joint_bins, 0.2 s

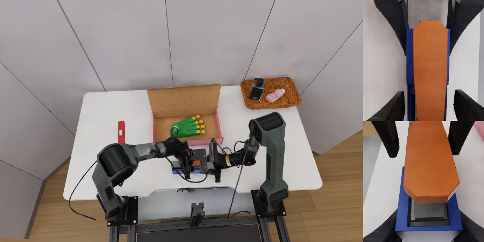R joints 18 122 -20 -64 -57 -10, 164 -66 29, 2 83 -56, 100 -2 0, 45. L joints -57 107 -55 -16 33 44, 164 -8 76, -1 -25 -97, -100 -2 1, 49. Camera -147 23 1051, 48 0 -88, -4 -100 -2

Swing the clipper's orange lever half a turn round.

128 128 128 128 128 128 0 128 122 125 130 136 126 145
